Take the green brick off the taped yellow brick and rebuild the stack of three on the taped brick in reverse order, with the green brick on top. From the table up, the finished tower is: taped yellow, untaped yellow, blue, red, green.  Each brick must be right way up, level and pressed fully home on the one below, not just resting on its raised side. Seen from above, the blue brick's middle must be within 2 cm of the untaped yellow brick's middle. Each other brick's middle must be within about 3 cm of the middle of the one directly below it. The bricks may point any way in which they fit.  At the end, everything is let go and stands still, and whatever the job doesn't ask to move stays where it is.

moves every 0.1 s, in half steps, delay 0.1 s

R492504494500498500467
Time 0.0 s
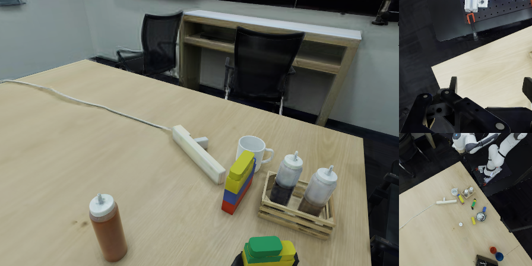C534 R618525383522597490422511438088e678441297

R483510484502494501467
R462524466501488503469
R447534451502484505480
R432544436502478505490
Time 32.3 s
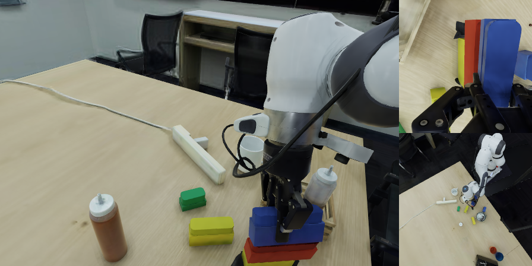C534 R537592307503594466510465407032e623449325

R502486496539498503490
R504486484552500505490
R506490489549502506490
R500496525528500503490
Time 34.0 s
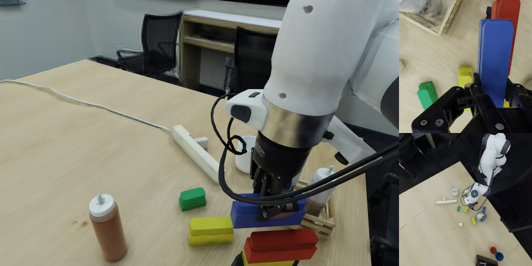C534 R526585314499600501511501401031e622449319

R418548522504502500490
R436540518
R465522511
R477514506503500499490
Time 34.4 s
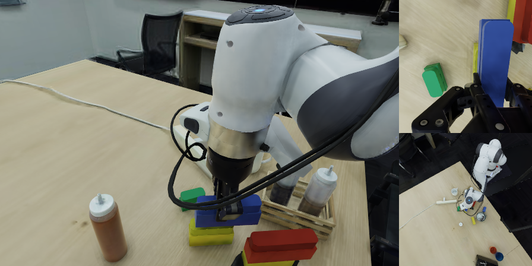C534 R510595319498600503510503401031e608459324

R490506502
hold
hold
hold
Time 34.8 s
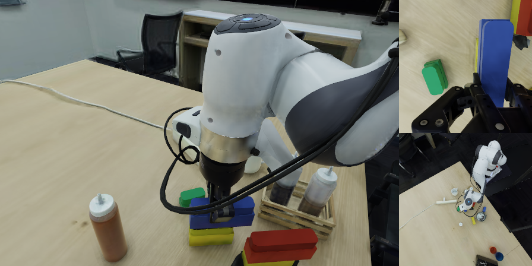C534 R509596320499600504510504401031e606461324

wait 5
R501506503
R503512504
R501518503
R498522499
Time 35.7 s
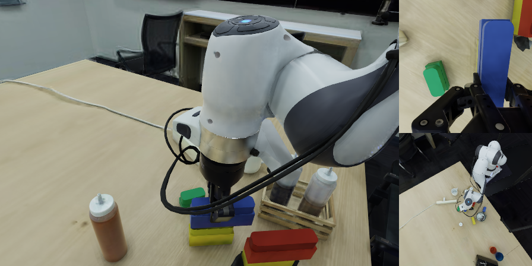C534 R510598320499600504510504401031e606461324

R498520499
R498520499
R500524500
R500526500
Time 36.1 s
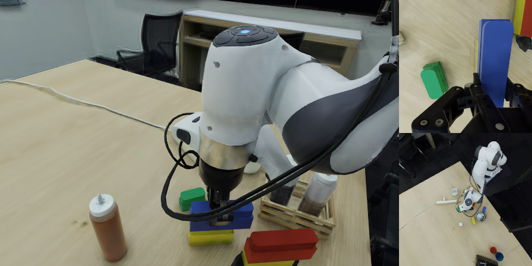C534 R510601320499600504510504401032e604463324

R498518499
R498512499
R498512499
R497514501
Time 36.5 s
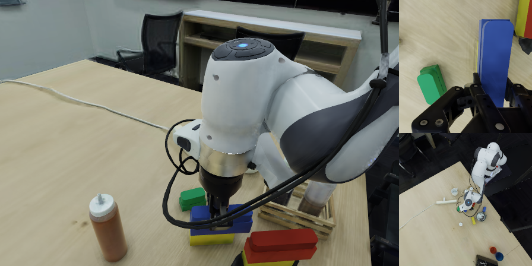C534 R510603320499600504510504401032e603464324

R497518501
R498522499
R498528499
R498532499
R500500500
hold
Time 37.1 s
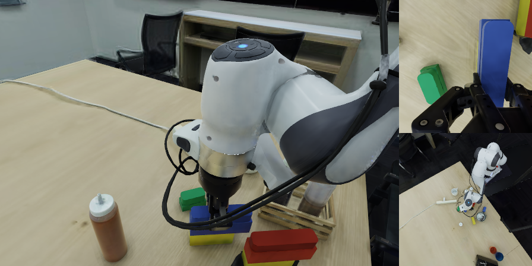C534 R509603320499600504510504401032e603464324

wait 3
R501502498500500500524
R501504498500500500524
R501494498500500500524
R498484499500500500518
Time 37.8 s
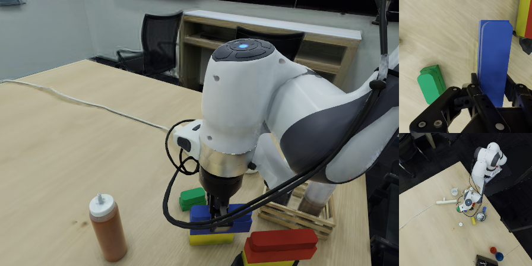C534 R510603320499600504510504401047e604463324

R499458502500500500508
R502444501
R511432497
R520432493
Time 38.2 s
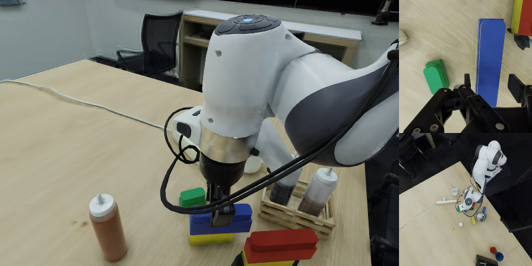C534 R510593320499600504510504401055e609459323

R550454479
R573474469496498498500
R591496458
R591498458496498500500
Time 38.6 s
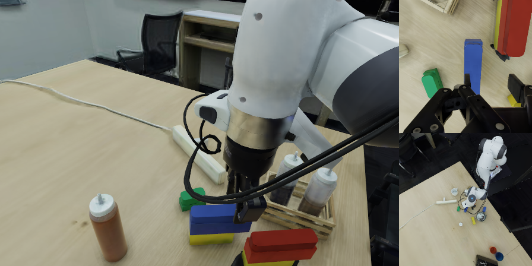C534 R523587313500600502511502401055e618451320

R578500465496500500500
R563498470
R538498484497500501500
R524498488
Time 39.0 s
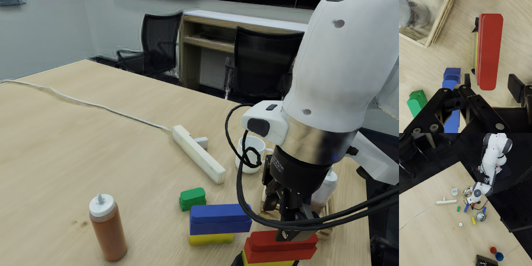C534 R537587307500600500511500401055e627446317

R506498497
hold
hold
hold
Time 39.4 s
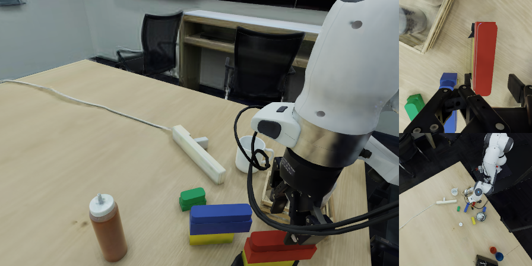C534 R538586306500600500511500401055e628445316

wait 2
R500514500
R500526500
R497556501
R496576503
R497578501
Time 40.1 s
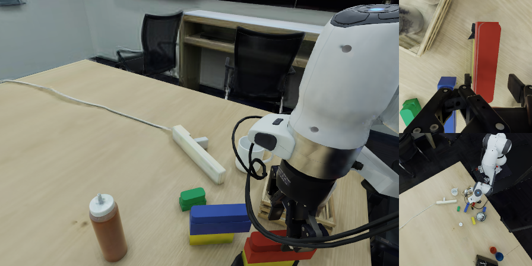C534 R538596306500600499512499401055e622448318

R495564502
R495536502
R497524501
R498512499500500500460
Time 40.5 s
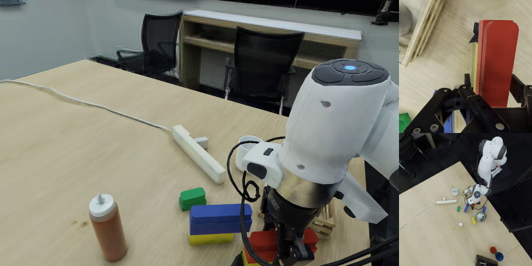C534 R538606306500600499512499401055e614453320

R499506502500500500460
R497502501500500500460
R499502502500500500460
R500502500500500500468
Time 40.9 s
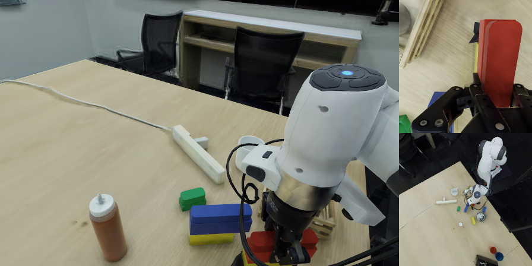C534 R538607307500600499511499401032e614454320

R500502500500500500469
R500486500500500500469
R500472500
R496444503
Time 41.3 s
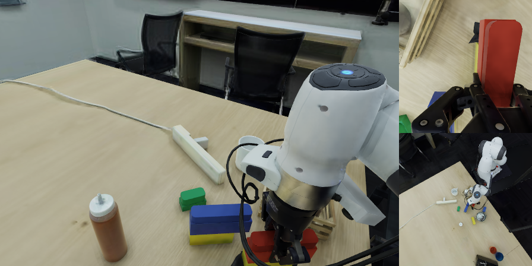C534 R538605307500600499511499401032e616453320

R492424502
R466428516
R449448527
R414478542
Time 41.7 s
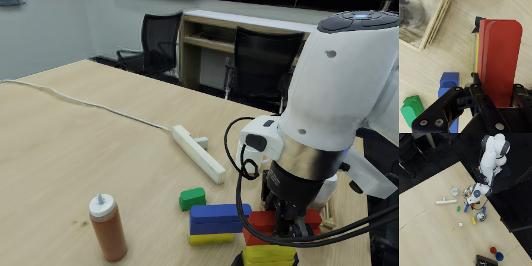C534 R531591309499600499511499401032e620450320

R399494548
R409502542
R427500534
R456494519
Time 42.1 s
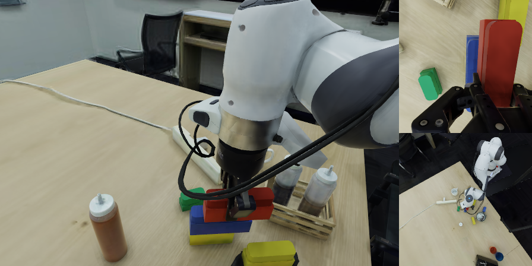C534 R515590318500600499511499401032e612456324

R472496514
R490500506
R496502503
hold
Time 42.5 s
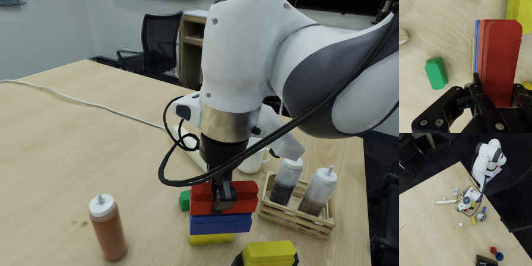C534 R509590320500600499511499401032e609458325

hold
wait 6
R502506501
R502512501
R500518500
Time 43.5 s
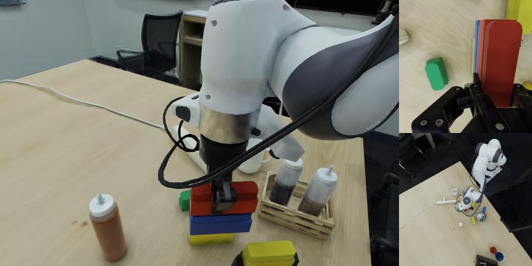C534 R510591320500600499511499401032e609459325

R497520501
R497518501
R500518500
R500522500
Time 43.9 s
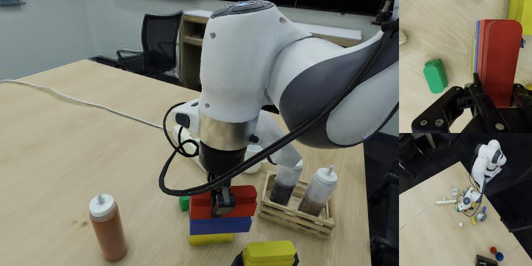C534 R510594320500600499511499401032e607460326

R500522500
R500514500
R500510500
R500512500
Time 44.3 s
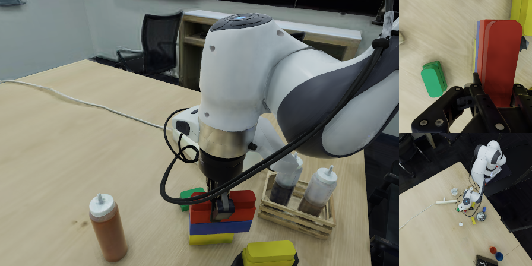C534 R510597320500600499511499401032e606461326

R500514500
R500512500
R500512500
R500512500
R500512500
R500512500
R500512500
R500512500
R500512500
R501494498
R501478498
R510448494
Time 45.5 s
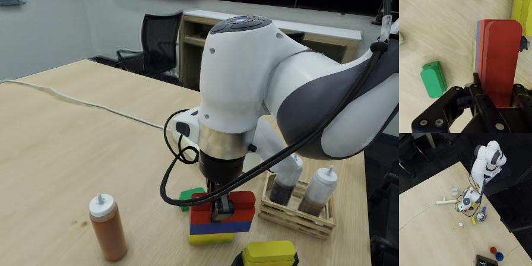C534 R509597320500600499511499401032e607461326

R522424489
R556424476
R581436464
R596466456
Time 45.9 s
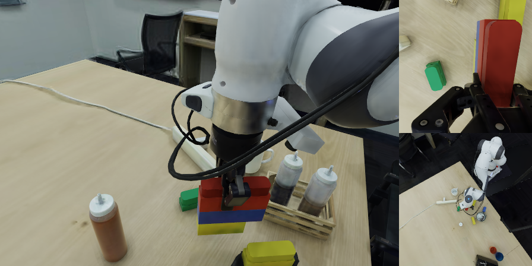C534 R519582316501600500511499401032e618452322

R592484456
R575502465
R560502473
R536498483
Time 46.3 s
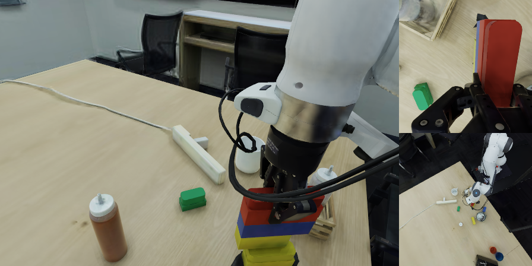C534 R534580308500600499511499401032e629445316

R524498488
R509500496
hold
hold
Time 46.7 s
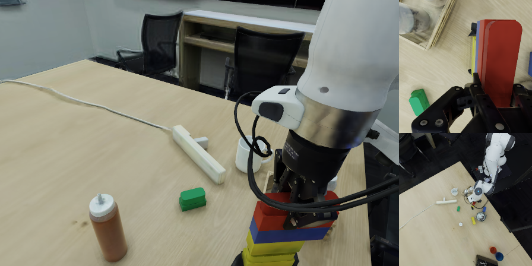C534 R537580307500600499511499401032e632443315

hold
R502506501
R503514499
R501520498
R498522499
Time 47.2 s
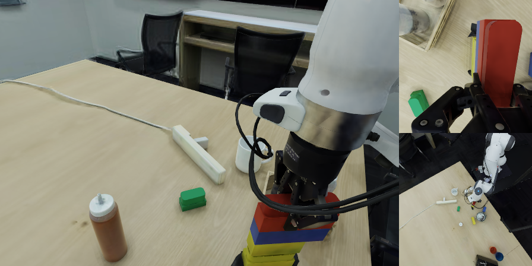C534 R538582306500600499512499401032e632444315

R497520501
R499518502
R500520500
R499520502
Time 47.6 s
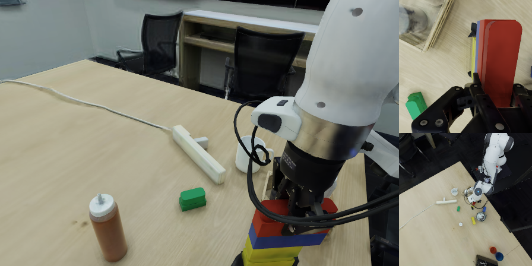C534 R538585307500600499511499401032e629445316

R500516500
R500514500
R500514500
R500514500
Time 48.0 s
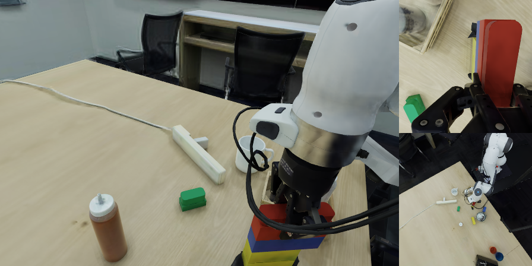C534 R538587307500600499511499401032e628445317

R500510500
R500510500
R500510500
R500510500
R500510500
R500510500
R500510500
R500510500
R500506500501500498524
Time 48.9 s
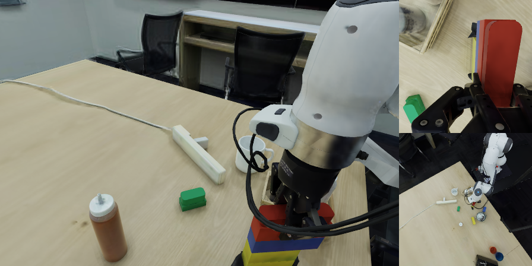C534 R538588307500600499511499401032e628446317

R500500500501500498524
R500490500501500498524
R499480502500500500516
R500454500500500500506
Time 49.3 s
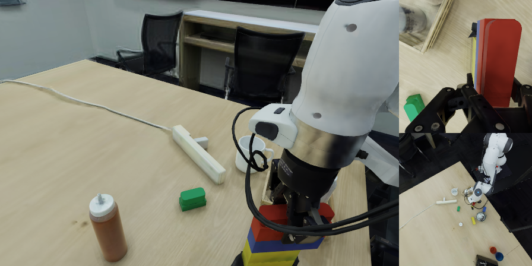C534 R537586307500600500511500401056e630445316

R502436501
R492428511499496497500
R481436519
R450472546498492499500
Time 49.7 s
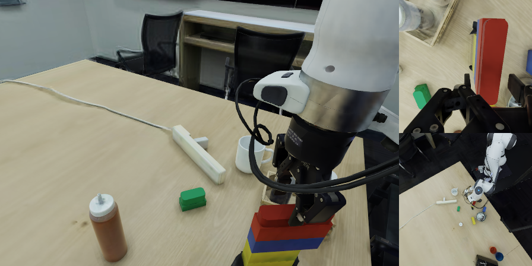C534 R535572309500600499513499401055e634443315

R430498567500486500500
R415536582501484498500
R412554580499484497500
R421576567500486500500
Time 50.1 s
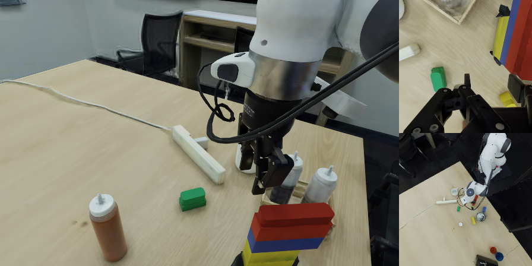C534 R520576324500600499524499403055e623449322

R429590564500488500500
R435596558500488500500
R432592559500488500500
R444570549502490501500
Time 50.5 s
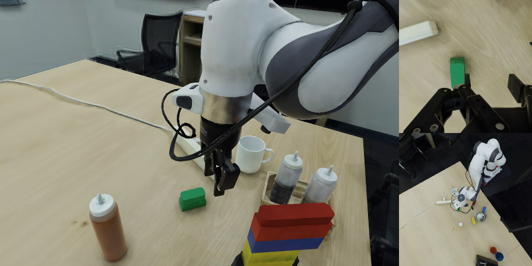C534 R506596337500600499533499405055e607463331

R457558538503492499500
R473534522
R480522516501496498500
R492508507
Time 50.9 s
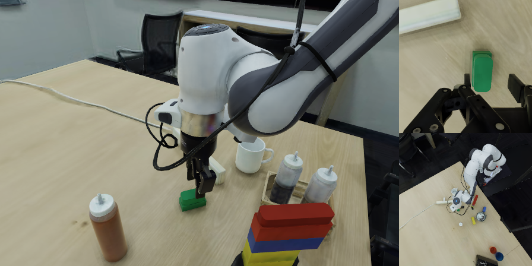C534 R500604342500600499536499407055e599472335

R498504504
hold
hold
hold
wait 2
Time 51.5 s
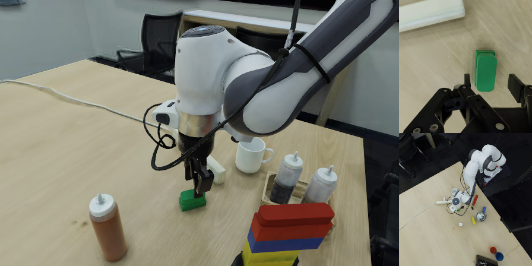C534 R499605343500600499537499407055e598473336

R500514500
R500528500
R500550500
R497560501
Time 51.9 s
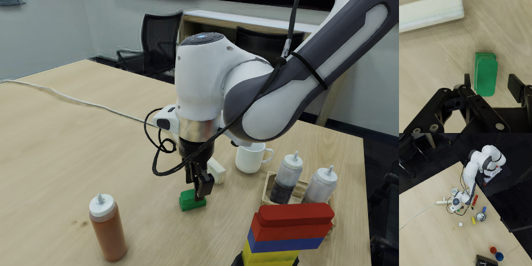C534 R500609343501600499537499407055e597475336

R497548501
R496528500
R497506501500502500460
R499502502500502500460
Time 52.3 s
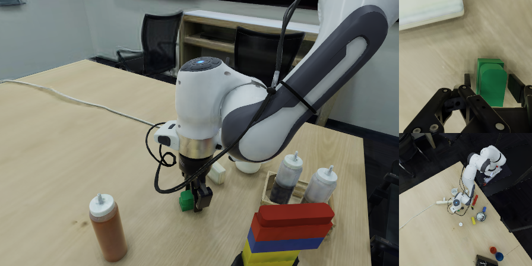C534 R500617343501600499537499407054e594480337

R500502500500500500460
R500502500500500500460
R498500499499500502468
R500500500499500502469
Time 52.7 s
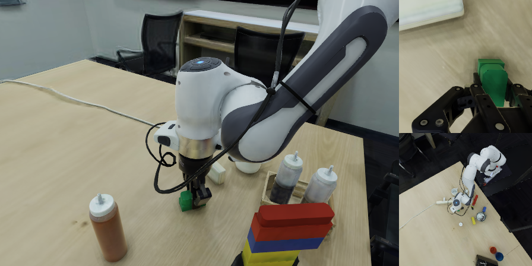C534 R499617343500600499537499407031e594480337

R500500500500500500469
R501500498500500500469
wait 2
R500486500
R503472499
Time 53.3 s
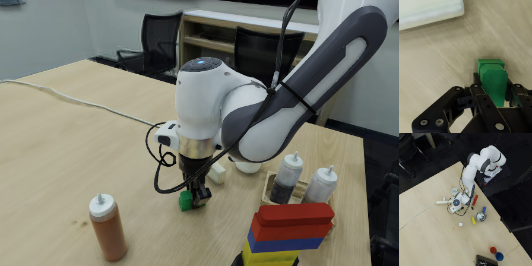C534 R499617343500600499537499407031e595479336

R515436490500502500490
R527410478498504499490
R551394459500508500490
R567398447500512500490
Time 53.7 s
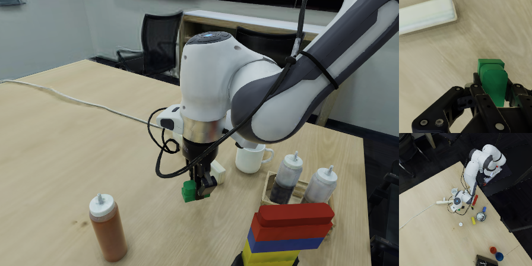C534 R502603340500600499535499406031e601470334

R575404440500512500490
R571402443500512500490
R573406444501512498490
R578410440500512500490
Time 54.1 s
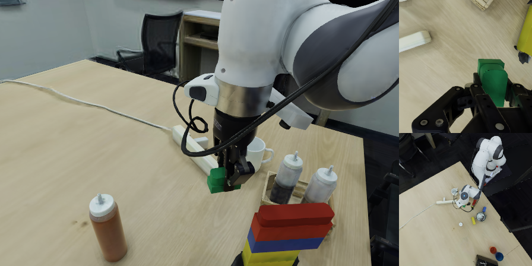C534 R517582328500600500526500403031e618453325

R584444432500514500490
R591472428500516500490
R578496435500512500490
R561496449499510502490
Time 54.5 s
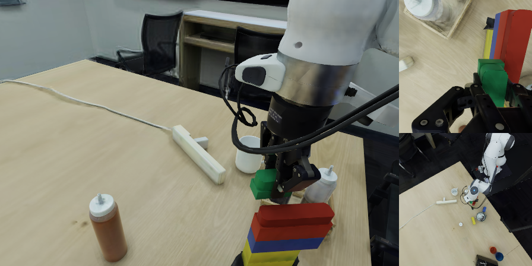C534 R536572312500600500516500401031e636442315

R538496471500508500490
R524498481
R506500492
hold
